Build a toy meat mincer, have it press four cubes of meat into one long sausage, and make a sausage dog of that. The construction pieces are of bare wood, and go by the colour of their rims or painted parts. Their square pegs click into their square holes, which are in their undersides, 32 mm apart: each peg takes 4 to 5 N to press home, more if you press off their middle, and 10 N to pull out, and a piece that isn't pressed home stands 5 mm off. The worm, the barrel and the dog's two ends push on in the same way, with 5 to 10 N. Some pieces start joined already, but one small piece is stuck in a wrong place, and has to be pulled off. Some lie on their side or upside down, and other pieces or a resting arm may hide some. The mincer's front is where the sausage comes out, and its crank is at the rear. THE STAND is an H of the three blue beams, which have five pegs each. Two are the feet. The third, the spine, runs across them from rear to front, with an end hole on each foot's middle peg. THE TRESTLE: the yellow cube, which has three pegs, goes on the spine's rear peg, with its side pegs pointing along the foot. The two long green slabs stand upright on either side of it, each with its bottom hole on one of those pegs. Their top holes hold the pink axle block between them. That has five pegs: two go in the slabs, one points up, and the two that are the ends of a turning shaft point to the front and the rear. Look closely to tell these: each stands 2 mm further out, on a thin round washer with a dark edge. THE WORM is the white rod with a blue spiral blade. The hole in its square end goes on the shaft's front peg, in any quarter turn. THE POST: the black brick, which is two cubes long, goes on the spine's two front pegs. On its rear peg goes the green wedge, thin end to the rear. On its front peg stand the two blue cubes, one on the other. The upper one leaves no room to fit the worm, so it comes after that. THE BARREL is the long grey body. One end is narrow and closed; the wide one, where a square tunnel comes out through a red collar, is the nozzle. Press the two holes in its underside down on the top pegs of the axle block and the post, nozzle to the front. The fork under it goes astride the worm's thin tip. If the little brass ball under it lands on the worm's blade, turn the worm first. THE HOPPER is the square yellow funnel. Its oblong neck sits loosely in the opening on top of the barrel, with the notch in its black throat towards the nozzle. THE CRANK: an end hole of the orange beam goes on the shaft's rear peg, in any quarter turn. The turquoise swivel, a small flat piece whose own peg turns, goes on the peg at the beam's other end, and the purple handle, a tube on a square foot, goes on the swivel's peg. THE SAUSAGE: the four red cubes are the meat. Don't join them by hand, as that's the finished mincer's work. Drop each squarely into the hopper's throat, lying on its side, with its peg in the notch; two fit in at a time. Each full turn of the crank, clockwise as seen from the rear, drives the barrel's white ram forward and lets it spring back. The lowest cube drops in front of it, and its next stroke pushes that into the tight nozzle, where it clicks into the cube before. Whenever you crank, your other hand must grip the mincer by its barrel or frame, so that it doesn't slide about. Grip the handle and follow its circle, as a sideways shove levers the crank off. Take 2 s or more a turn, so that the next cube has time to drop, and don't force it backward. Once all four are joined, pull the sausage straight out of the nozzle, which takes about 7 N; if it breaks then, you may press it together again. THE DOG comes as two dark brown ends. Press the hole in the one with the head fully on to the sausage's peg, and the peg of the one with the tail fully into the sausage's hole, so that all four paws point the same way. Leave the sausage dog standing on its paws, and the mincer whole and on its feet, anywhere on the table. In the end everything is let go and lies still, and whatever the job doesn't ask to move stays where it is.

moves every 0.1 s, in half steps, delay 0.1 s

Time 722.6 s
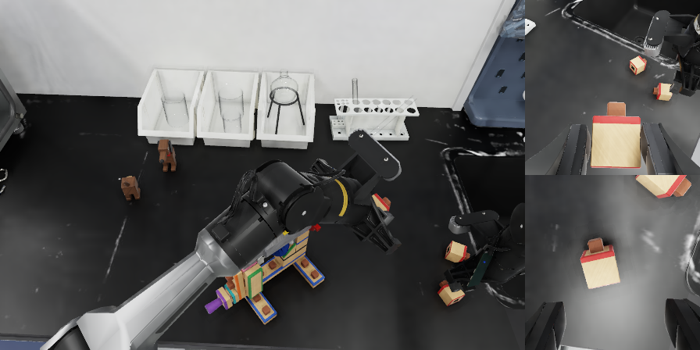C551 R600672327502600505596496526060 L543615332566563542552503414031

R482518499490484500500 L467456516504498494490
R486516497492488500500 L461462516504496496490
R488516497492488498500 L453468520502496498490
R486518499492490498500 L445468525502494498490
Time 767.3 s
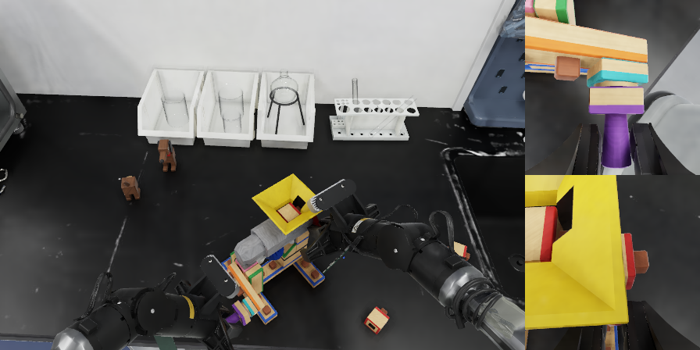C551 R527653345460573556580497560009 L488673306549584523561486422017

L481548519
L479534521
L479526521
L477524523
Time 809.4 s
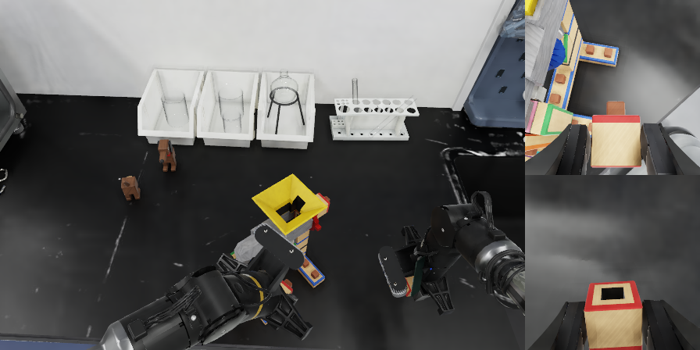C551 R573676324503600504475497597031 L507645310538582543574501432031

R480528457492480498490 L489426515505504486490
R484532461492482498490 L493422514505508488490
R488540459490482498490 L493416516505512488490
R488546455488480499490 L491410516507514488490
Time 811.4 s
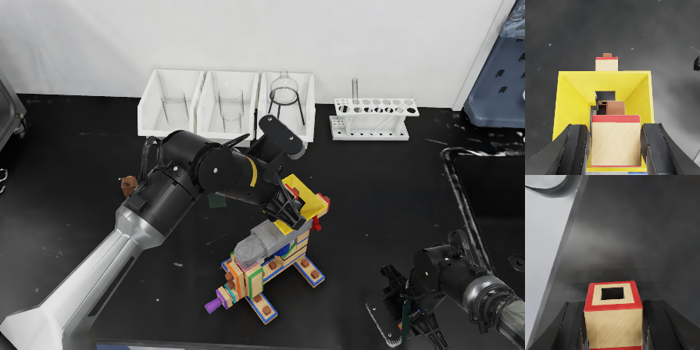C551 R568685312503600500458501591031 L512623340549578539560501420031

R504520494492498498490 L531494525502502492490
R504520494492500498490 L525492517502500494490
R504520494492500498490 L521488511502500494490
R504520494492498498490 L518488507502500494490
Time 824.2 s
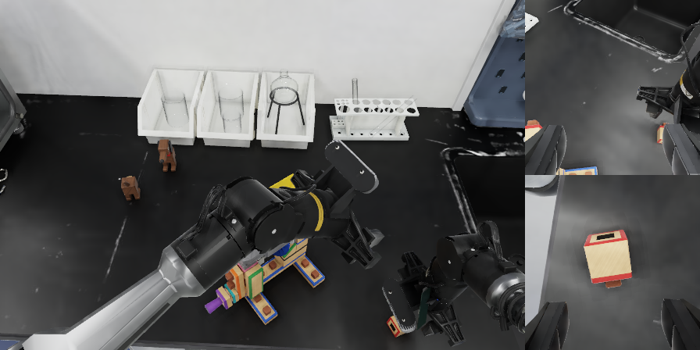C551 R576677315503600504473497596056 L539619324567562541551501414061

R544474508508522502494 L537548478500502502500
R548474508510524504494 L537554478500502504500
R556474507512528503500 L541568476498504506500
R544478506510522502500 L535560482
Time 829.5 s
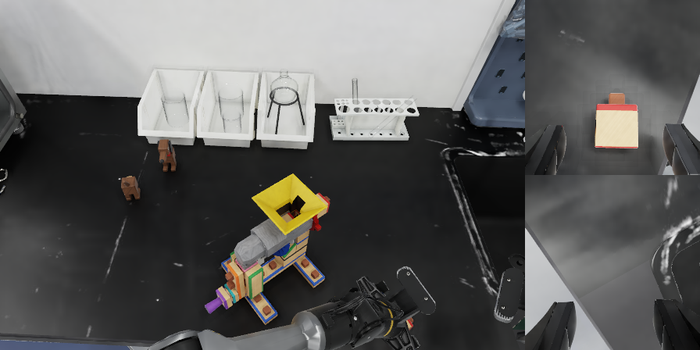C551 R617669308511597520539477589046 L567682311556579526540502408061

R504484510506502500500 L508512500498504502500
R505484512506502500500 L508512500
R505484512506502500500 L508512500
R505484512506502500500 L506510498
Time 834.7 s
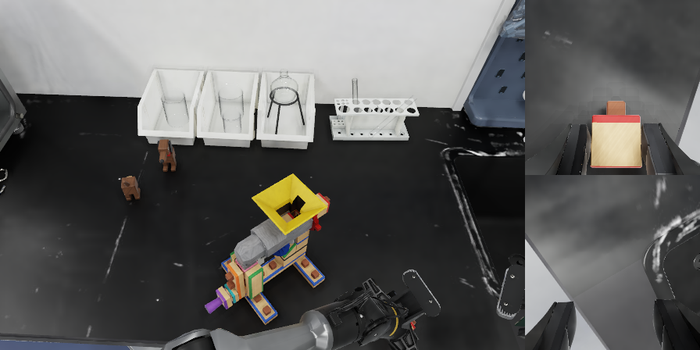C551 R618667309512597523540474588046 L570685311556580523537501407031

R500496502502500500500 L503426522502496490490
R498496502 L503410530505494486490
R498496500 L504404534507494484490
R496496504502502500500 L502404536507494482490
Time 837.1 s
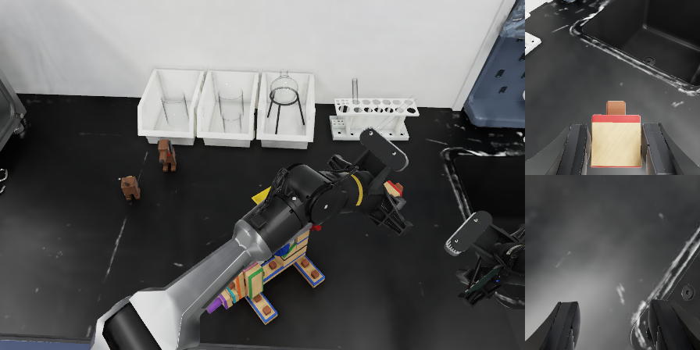C551 R593655330502588547570465562040 L553624346569556546555502416031

R452462534519514519500 L445442517504496498490
R446458537519516523500 L435442521504496500490
R455462532519514519500 L447450517
R453462530519514521500 L440464509500496502490
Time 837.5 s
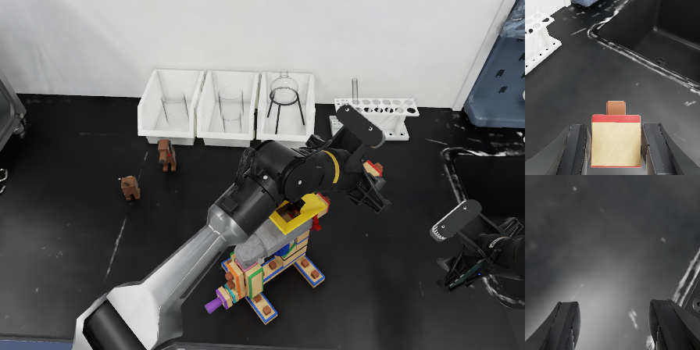C551 R586652333497585552577469555040 L542617350567556549557503418031

R447460531519514523500 L432478503494496506490
R439454531519514525500 L422488502490496508490
R455460526517512519500 L442496501492498506490
R459460524517510519500 L448518492488498511490
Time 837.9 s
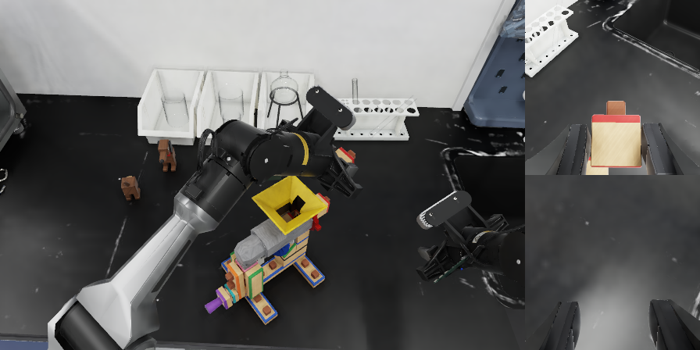C551 R577649336491582556583475549040 L530612351563560549559504420031

R459460524515510521500 L445536485483500513490
R453456524517512523500 L439548479479500515490
R465460522515510517500 L453538486482500511490
R475466519515508513500 L467542486484500511490
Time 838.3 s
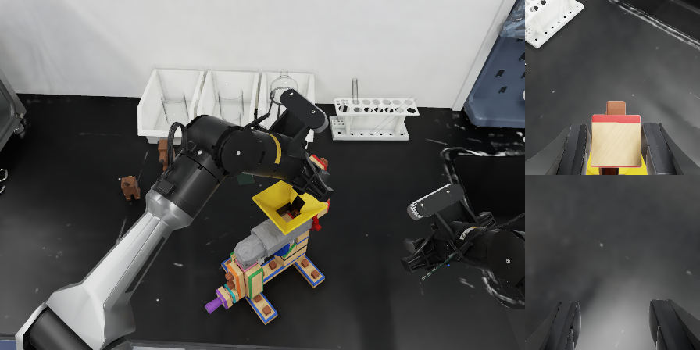C551 R571646338487580559588482544040 L520616348557569545560502420031

R483468517512506509500 L477546485482500511490
R487470517512504509500 L479552485483500513490
R489470517512504507500 L481548487482500511490
R491472516512504505500 L490538490488500509490
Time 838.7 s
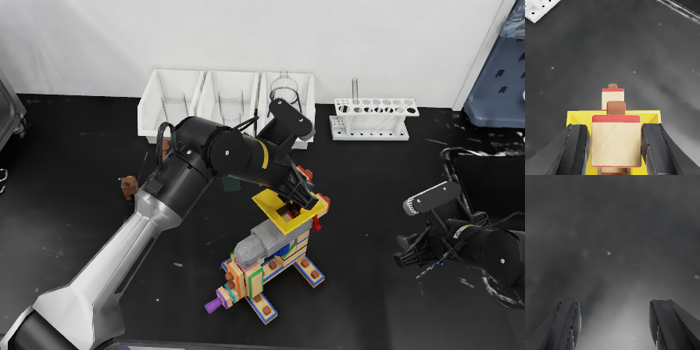C551 R569645338485579560589484543040 L516621346553575540560500420031

R493472516512504505500 L494536496490500508490
R497474516512504503500 L498536498490500506490
R499476514512502503500 L500538498490500508490
R499474514512502503500 L502542500490500508490
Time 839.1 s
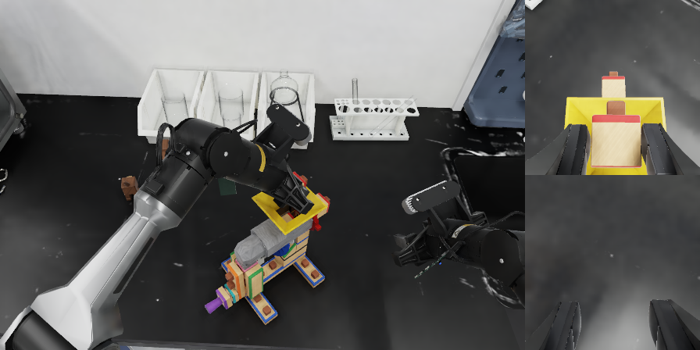C551 R568645338484579560589485542040 L514623346552577538560500420031

R499476514512502501500 L502544500490500508490
R501476514512502501500 L504546502490500508490
R501476514512502501500 L506548502488500509490
R501476514512502501500 L506546502490500506490
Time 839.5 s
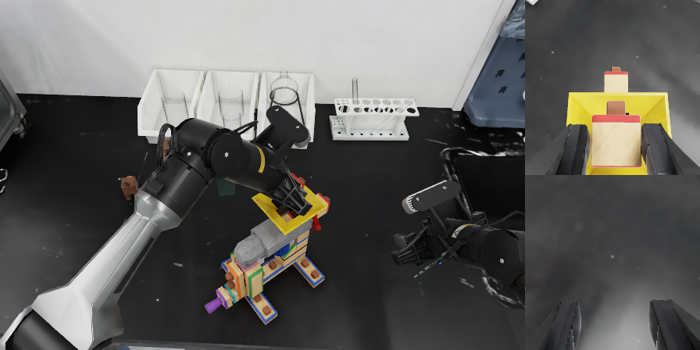C551 R568645338484578560589486542040 L514624346550578538560501420031

R501476514512502501500 L506542502490500506490
R501478514512502501500 L506536502492500504490
R501478514512502501500 L506532502492500504490
R501478514512502501500 L508532502492500504490
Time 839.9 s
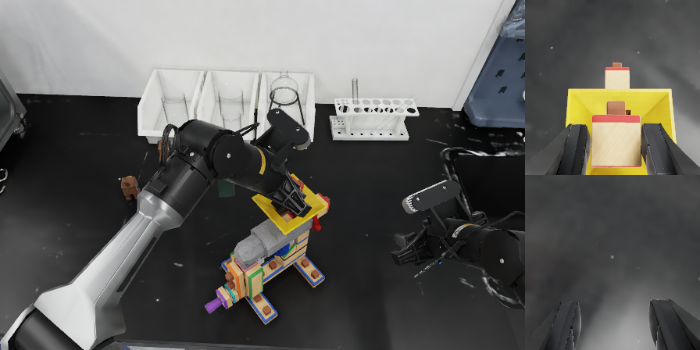C551 R568644338484578560590486542040 L513625346549579537560501420031

R501478514510502502500 L508532502492500502490
R499478512510502502500 L508530500492500502490
R499478512510502502500 L506530500492500502490
R501478512510502502500 L508530500492500502490
R501478512510502502500 L508530500492500504490
R499478512510502502500 L508530500492500502490
R499478512510502502500 L508530500492500502490
R501478512510502502500 L508530500492500502490
R501478512510502502500 L508530500492500502490
R501478512510502502500 L506532498492500504490
R501478512510502502500 L504534494492500506490
R501478512510502502500 L504538492492498506490
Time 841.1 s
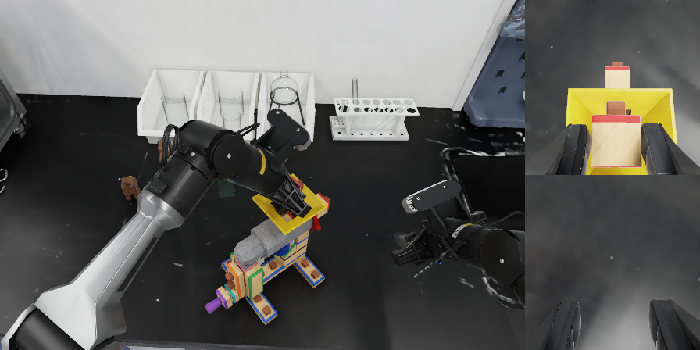C551 R568644338484578561590486542040 L513626346548579537560501420031

R501478512510502502500 L506540492494498506490
R501478512510502502500 L508538494
R501480512510502502500 L510534496
R500486510508502502500 L510532498
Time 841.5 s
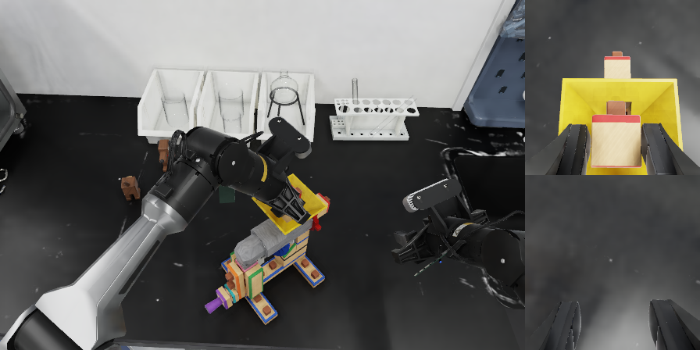C551 R568643339484576563590485541040 L513630345546581536561501421031

R498492506 L508530498
R498494504 L508528496496500504490
R498496502 L508528496
R498496502 L508524496
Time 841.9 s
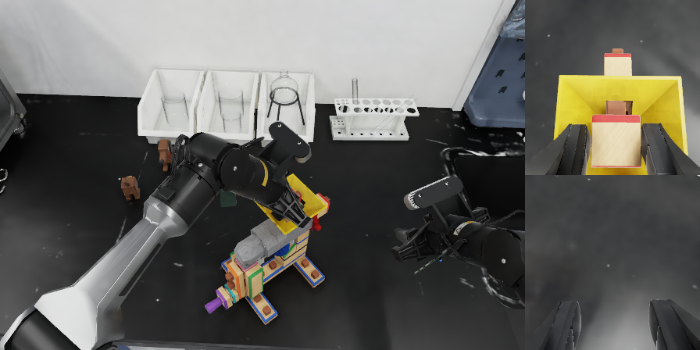C551 R568642340484576564590484541040 L513632345546581537561502421031

R498496502 L506522496
R498496502 L506520498
R498496502 L506520498
L506518498
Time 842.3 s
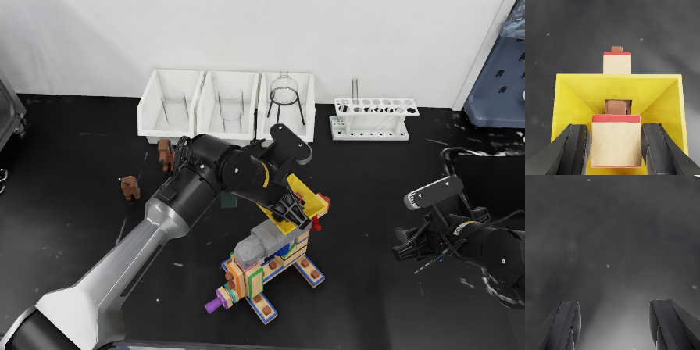C551 R568642340484575564590484541040 L513632345545581537561502421031

L506518498
L506518498
L506518498
L506518498
L506518498
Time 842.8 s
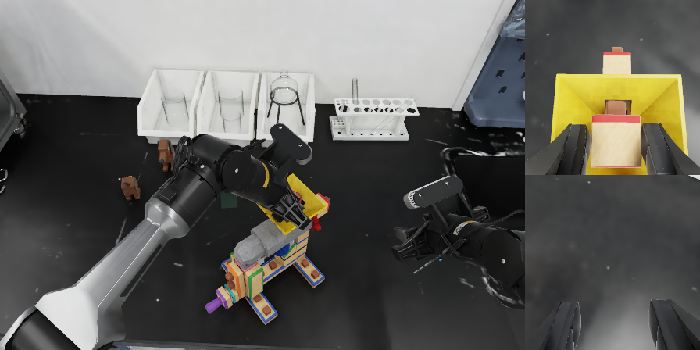C551 R568642340484575564590484541040 L513633345545581536561502420031

L506516498
L504512500
L502510500
L500508502
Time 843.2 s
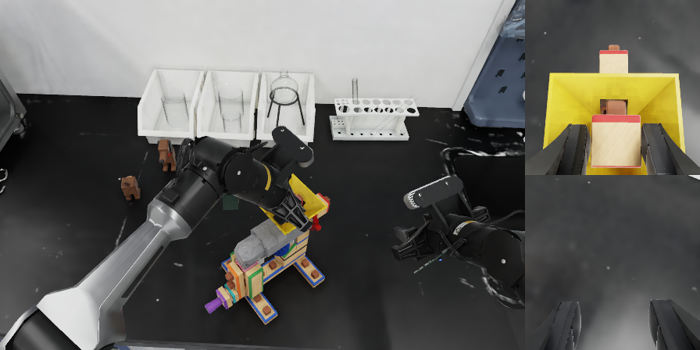C551 R568642340484575564590484541040 L514633344545582536561501420031

L502508502
L502508502
L500508502
L502508502
L502508502
L500508502
L502508502
L502508502
L502508502498498500514
L502508502498498500511
L502508502498500500508
L502510500
L500510500
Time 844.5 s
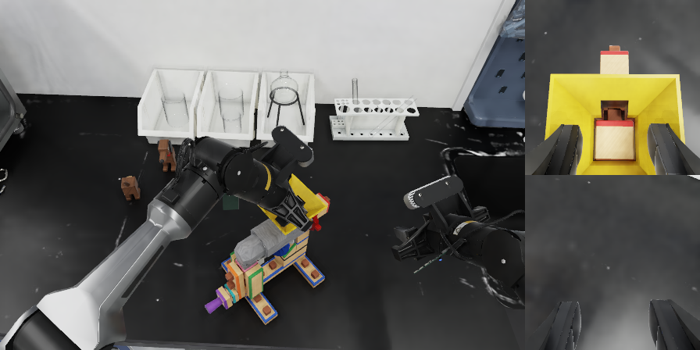C551 R568642340484575564590484541040 L514633344545581536561501421040

L500508500
L500508500
L500508500
L500508500
L500508500
L500508500
L500506500
L502506500
L502506500
L502506500
L500506500
L500506500
L502506500
L502506500
L500506500
L500506500
L502506500
L502506500
R492500500498498500500 L502502498
R482502501498496502500 L502496498
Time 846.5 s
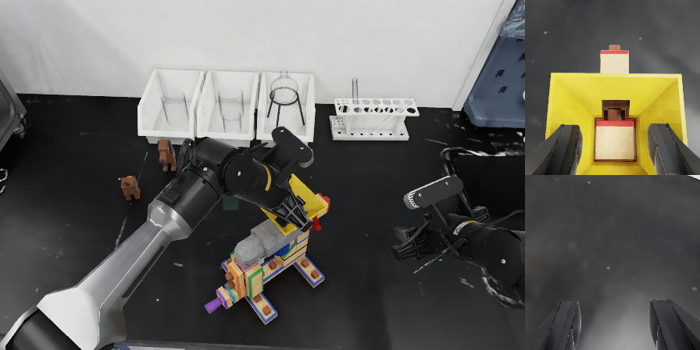C551 R568642340484575564590484541040 L514634345545582536561501421040

R454504502498490506500 L500480498
R430510505496486510500 L500464496500500498500
R440510507496488508500 L498468496
R434512505496488508500 L488466503502496496500
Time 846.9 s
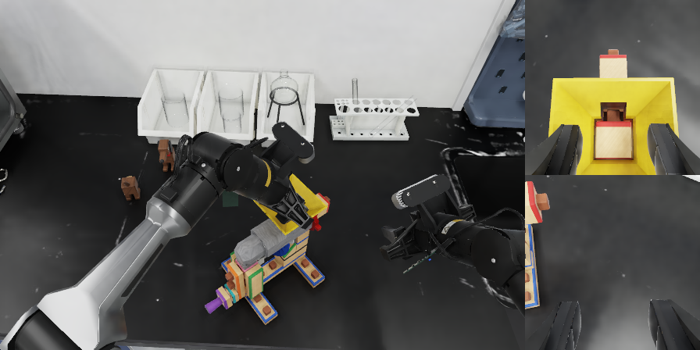C551 R559641340477574563588487547040 L514630344546581536560502420040

R428512503496488510500 L478462507504496494500
R416512504495486512500 L471452511506494492500
R412514502495486512500 L449446516510494490500
R414514500495486512500 L433446519512494489500
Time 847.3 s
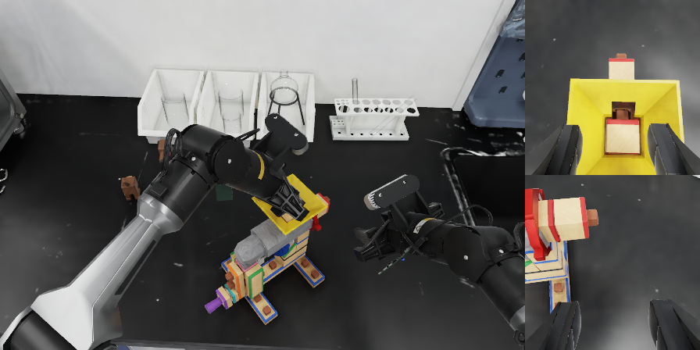C551 R546643340468574560584492554040 L510626346547579539563501422040

R420514500496488510500 L427452519512494489500
R434516503496490508500 L423476516510496494500
R446516505496492508500 L422496510506496494500
R458516504496494506500 L426508506504496496500
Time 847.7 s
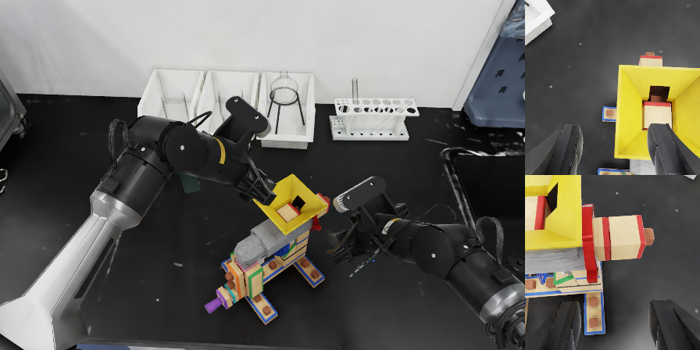C551 R534645340461573556581497559040 L496621349548576545566503425040

R472512505 L434522497
R482508505 L437536489498498496500
R490506504 L447540484
R494504502 L453546480494500496500
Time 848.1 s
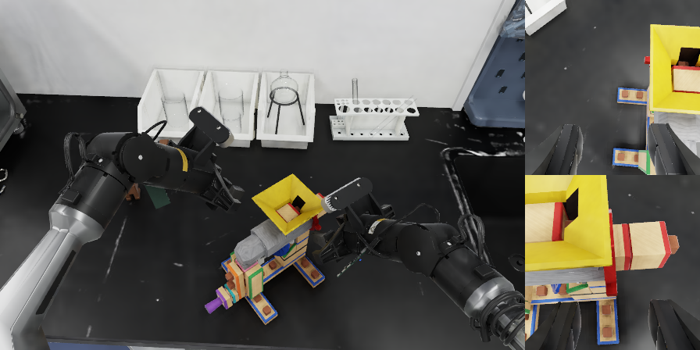C551 R531647341459573555580499560040 L484627347547576545567502426040

R498502502 L457552474494500498500
L459554474492500498500
L465560470492500496500
L470566465490500496500
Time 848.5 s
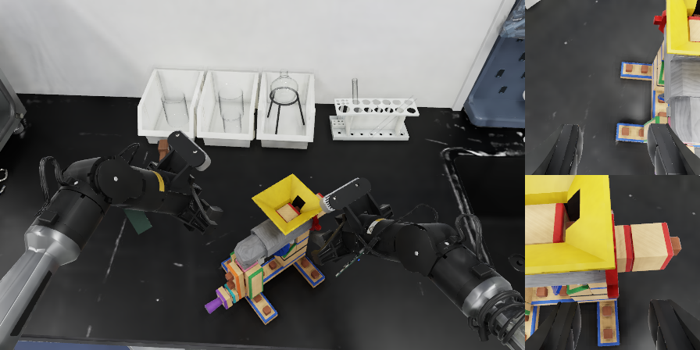C551 R531647341459573555580499560040 L476635342547577543567501426040

L474570461490500496500
L482572457486500497500
L490574452484502497500
L496574450484504495500
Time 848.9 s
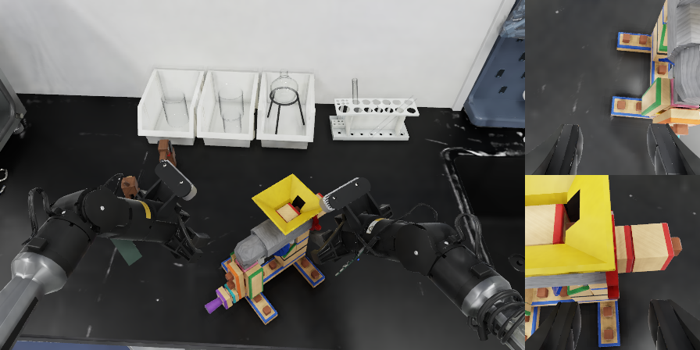C551 R530647341459573555580500560040 L471646334546580539567498426040

L500558462486502495500
L506558460484504497500
L510564453482506497500
L511576443478508497500
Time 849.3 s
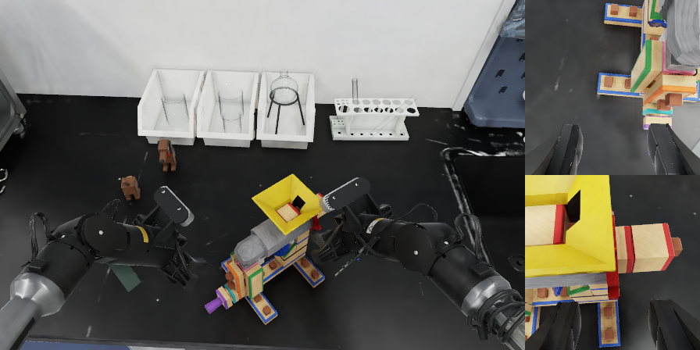C551 R530647341459573555580499560040 L470655328546581535566494425040

L512564453480508497500
L518562451478508497500
L522562451478508497500
L524564447478510497500
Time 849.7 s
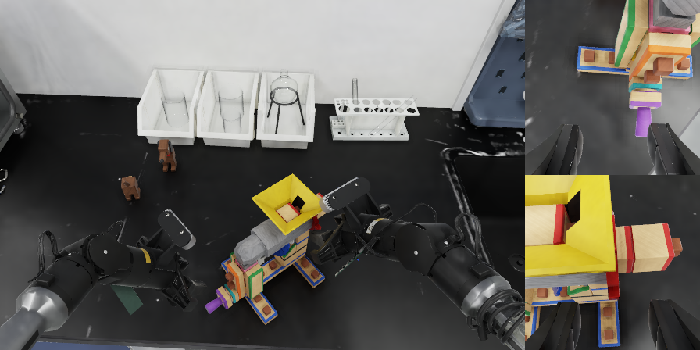C551 R530647341459573555580499560040 L471664321547584528564490424040

L522558451478510497500
L518544463482508497500
L519540469482506497500
L521542473482504497500
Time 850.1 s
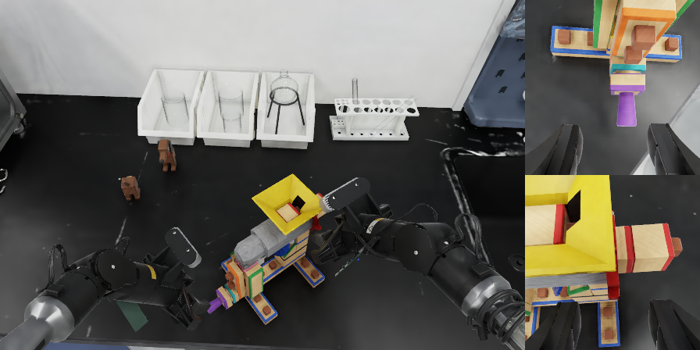C551 R530647341459573555580499560040 L472669317547585524561489422040

L521542473480504497500
L519542473480504497500
L517540473480504497500
L517540473480504497500
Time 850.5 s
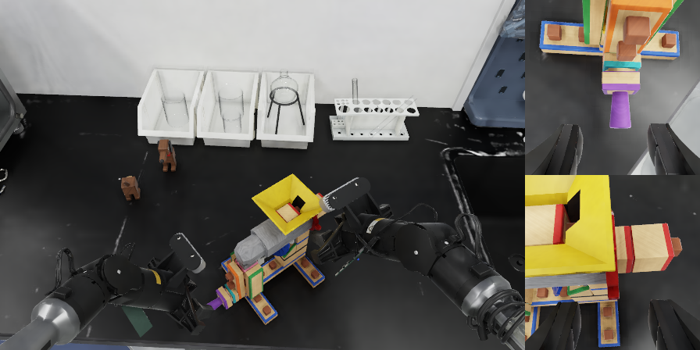C551 R530647341459573555580499560040 L474672315547585523561487422040

L515536475482504497500
L515534477482504497500
L517536479482504497500
L515532479482504497500
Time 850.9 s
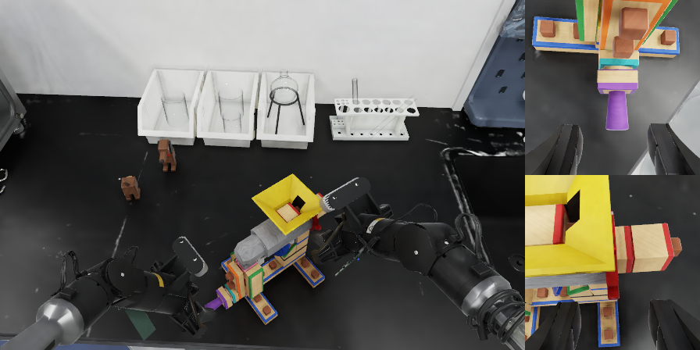C551 R530647341459573555580499560040 L475674315548585522560487421040

L513528479482504497500
L511526477482504497500
L511524477482504497500
L511524477482502497500
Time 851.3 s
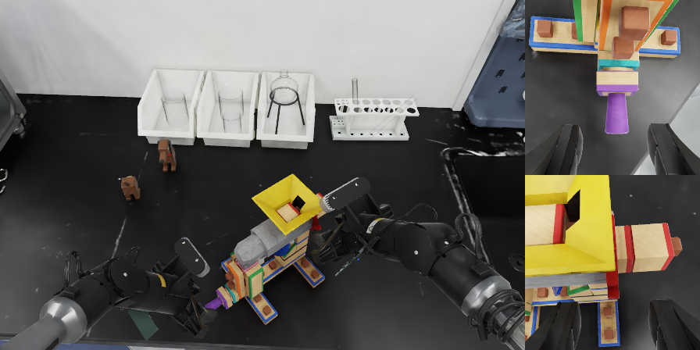C551 R530647341459573555580499560040 L475674315548585522560487421040

L511524477482502497500
L511524477482502497500
L511524477482504497500
L511524477482504497500
L511524477482504497500
L509524478482502497500
L509524478482502497500
L509518480486504499500
L509514480488504499500
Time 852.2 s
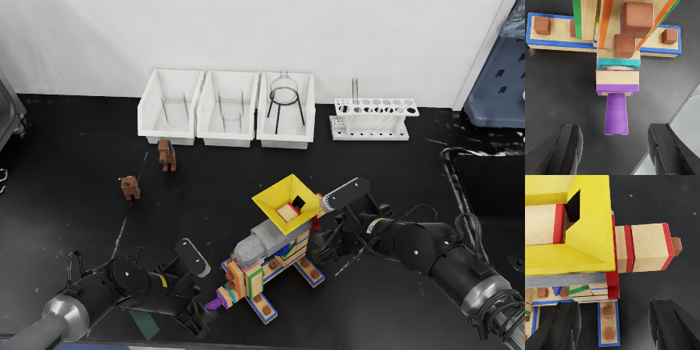C551 R530647341459573555580499560040 L475675315548585521561485422040

L507514480488504499500
L507514482488504499500
L507514482488504499500
L505514482488504499500
L507514480488504499500
L507514480488504499500
L507514482486502499500
L505514482486504499500
L505514482488504499500
L505514482488504499500
L505514484488502499500
R498506502 L505514482488502499500
R496510504 L505514482488502499500
R492516510 L505514482488504499500
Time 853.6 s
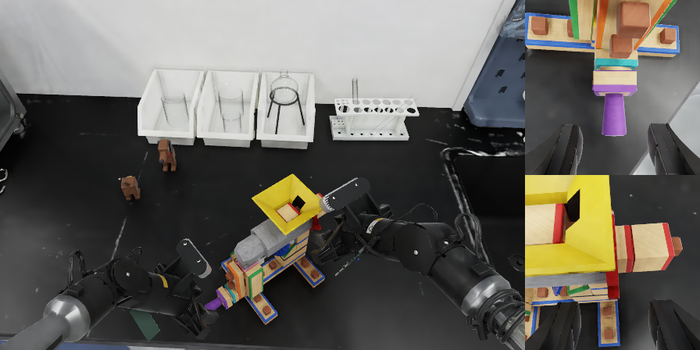C551 R530648341459573554580500560040 L475676315548585520560485422040

R491520514 L505514482488504499500
R489518515 L505514482488504499500
R489514515 L505514482488502499500
R489510513504498500500 L505514482488502499500
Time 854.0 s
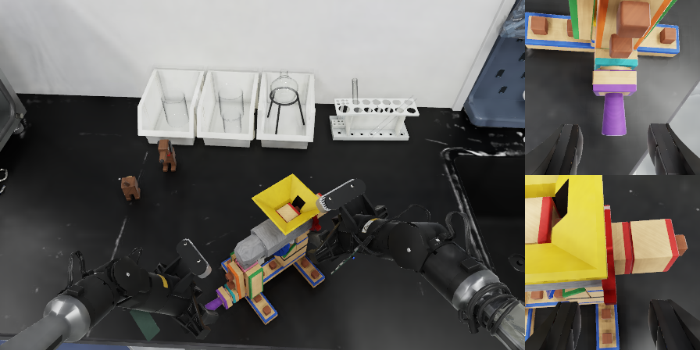C551 R530651343460574554580500560040 L475676315548585520560485422040

R487506513 L505512486490502498500
R488502511 L505510486490502498500
R488500509 L505510486490502498500
R490500506 L505510486490502498500
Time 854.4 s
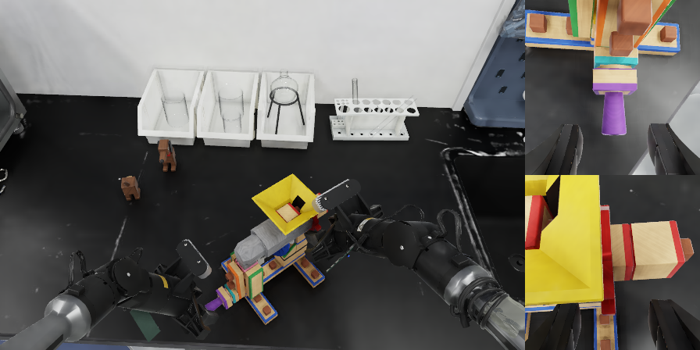C551 R529653345459574554580499561040 L475676315548586520560485422040

R492498504 L505508486490502498500
R494496502 L505508486490502498500
R494494500 L505508488492502498500
R494494500 L505508488492502498500
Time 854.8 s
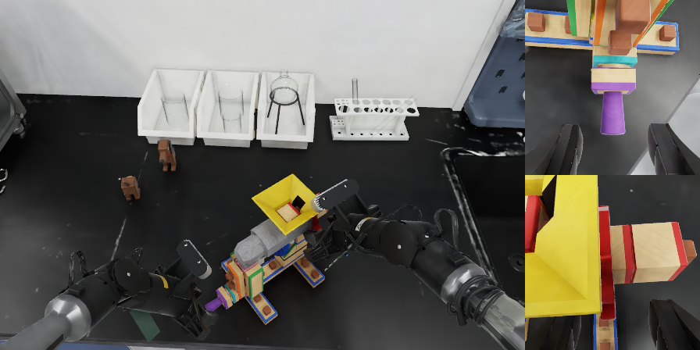C551 R528654345459574554579499561040 L475676314548586519560484422040

R494494500 L505508488492502498500
R494494500 L505508488492502498500
R494494500 L505508488492502498500
R496496500 L505508488492502498500
R498496500 L504508490492502498500
L504504492
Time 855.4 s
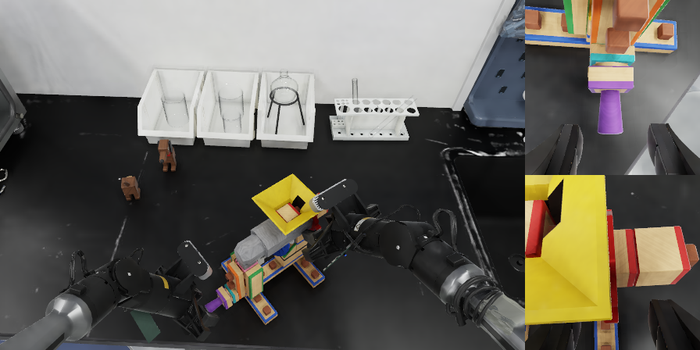C551 R528653346459573555579499561040 L476677314548586517560482422040

L502502496
hold
hold
hold
R500498500502500500460
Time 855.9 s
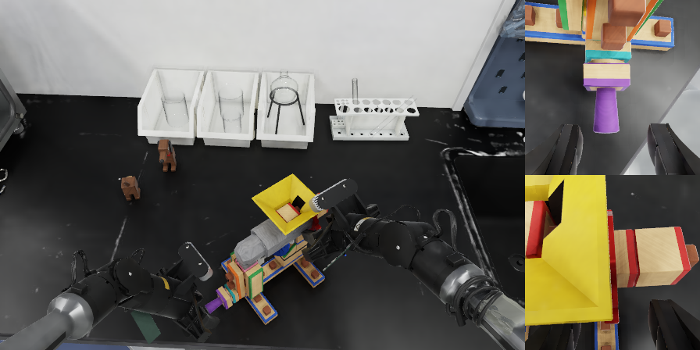C551 R528653346459573555579499561040 L476677313548586516559481422040

R500498500502500500460
R500498500500500498476
R502500500500500498492
R502500500500500500492
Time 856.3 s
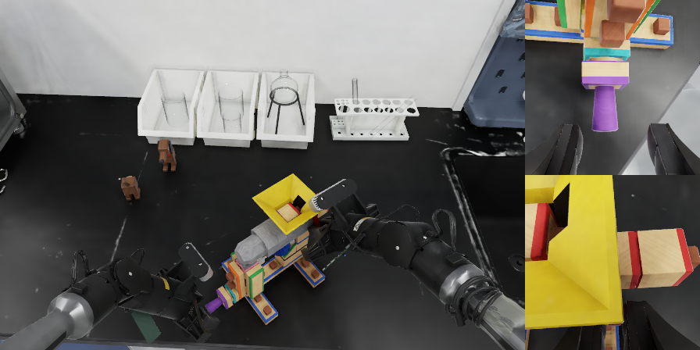C551 R527653346459573555579499561009 L476677313549586515559480422040

R502500500500500500492
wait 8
L500496504504500500500
L500492508508500500500
L505494512512498499500
L507496516514498501500
L509504516514498501500
L511510514510498502500
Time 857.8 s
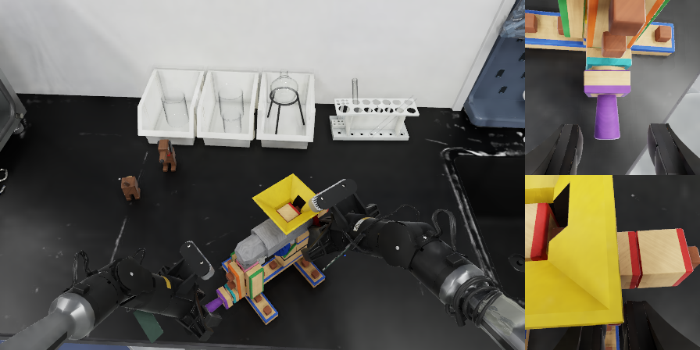C551 R527653346459573555579499561009 L477677315549585519559484421040

L508514508508498502500
L506518504
L504520502
L504522502
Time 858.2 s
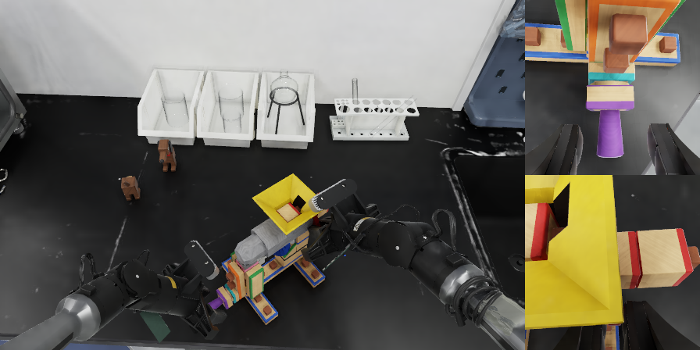C551 R527653346459573555579499561009 L479678316549584522560486421040

L504518502
L502514500
L502512500
L500510498
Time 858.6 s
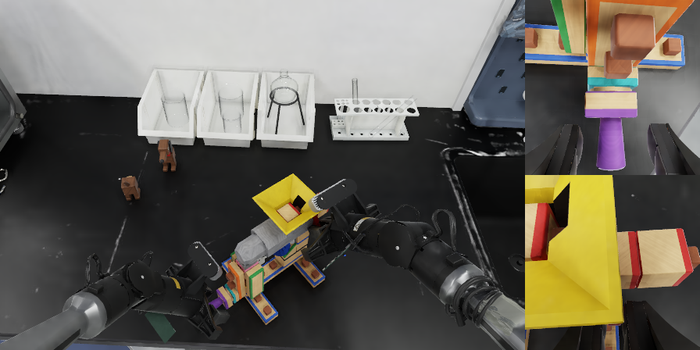C551 R527653346459573555579499561009 L480680317549584522560486421040

L498508498
L496506496
L496506496
L496506496
L496506496
L496506496
L496506496
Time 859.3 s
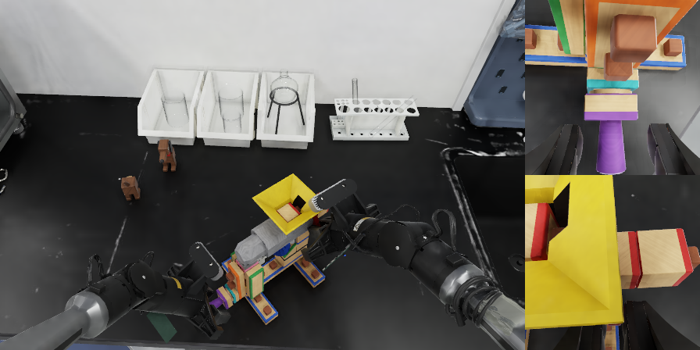C551 R527653346459573555579499561009 L480681317549584522560486421040

L498504498
hold
hold
hold
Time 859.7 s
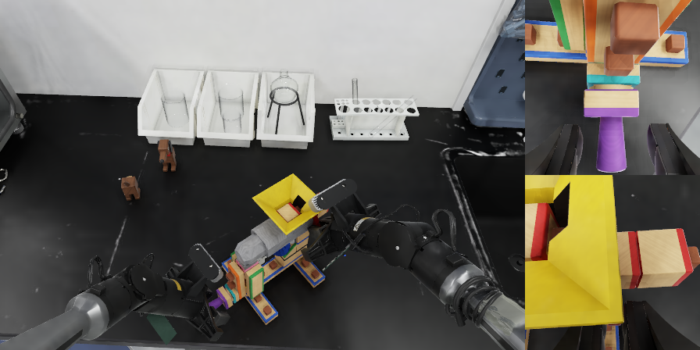C551 R527653346459573555579499561009 L480681317549584523560486421040

L500500500500500500495
L500500500500500500495
L500500500500500500495
L500500500500500500495
L500500500500500500495
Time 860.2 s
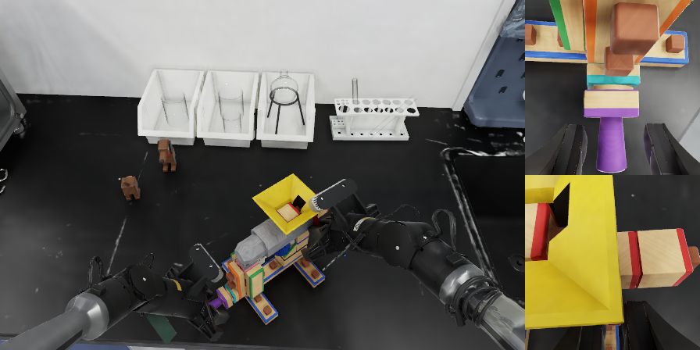C551 R527653346459573555579499561009 L480681317549584523560486421033

L500500500500500500495
L500500500500500500495
L500500500500500500495
L498500500500500500495
